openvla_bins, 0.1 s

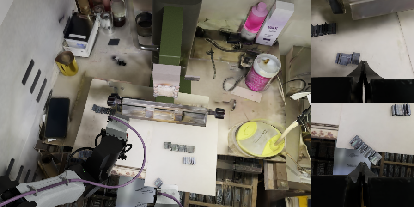R 21 281 818, 3 -56 83, 100 5 0, 0. L -108 106 905, 25 -55 80, 95 29 -10, 0. Camera 901, 2 -43 -90

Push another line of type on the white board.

125 130 128 128 128 128 119 129 127 133 126 127 129 0
